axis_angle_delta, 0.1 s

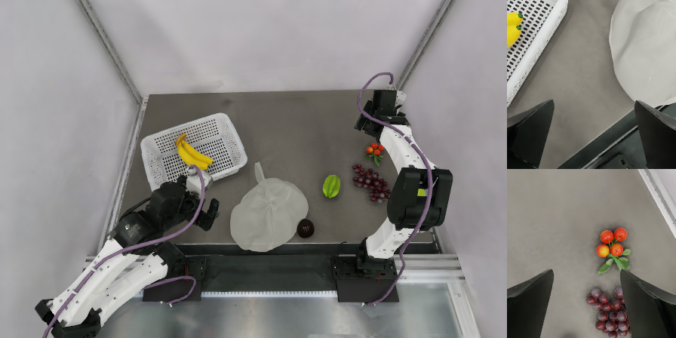R 441 -381 159, 64 -36 -68, -51 -86 -2, 72. L 155 185 187, 64 -49 -60, -61 -79 0, 87. Camera -163 18 963, 49 3 -87, 0 -100 -3

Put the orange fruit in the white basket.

right position: 0.5 -2.5 -3.4; rotation: -0.39 0.68 -0.62 5.1; gripper: 7.1
left position: 0.0 0.0 0.0
